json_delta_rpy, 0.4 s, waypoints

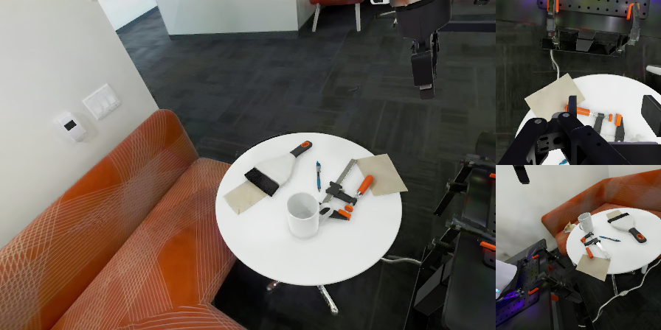R 354 -12 394, -32 -1 -95, -8 100 2, 66. Camera 354 528 718, 50 -48 -72, -82 -54 -20

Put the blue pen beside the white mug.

{"arm": {"position": {"x": 89.2, "y": 1.6, "z": -122.6}, "rotation": {"roll": 0.3, "pitch": -7.8, "yaw": -29.5}, "grip": 0.34}}
